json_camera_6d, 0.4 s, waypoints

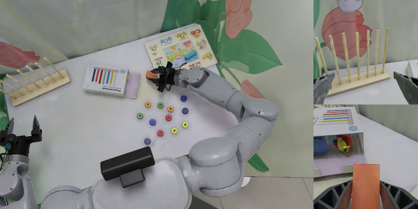R -33 -133 1225, -81 -14 57, 34 -91 25, 29. L -491 56 994, -13 -83 54, 99 -13 4, 78. Camera 1195, 0 -25 -97
{"right": {"position": [-0.033, -0.133, 1.225], "rotation": [-0.481, -0.395, -0.783, 0.337, -0.907, 0.251], "gripper": 0.029}, "left": {"position": [-0.491, 0.056, 0.994], "rotation": [-0.040, -0.535, -0.844, 0.991, -0.132, 0.037], "gripper": 0.078}}

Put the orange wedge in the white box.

{"right": {"position": [-0.056, -0.117, 1.219], "rotation": [-0.508, -0.291, -0.811, 0.142, -0.957, 0.255], "gripper": 0.016}, "left": {"position": [-0.490, 0.056, 0.994], "rotation": [-0.040, -0.535, -0.844, 0.991, -0.132, 0.037], "gripper": 0.078}}
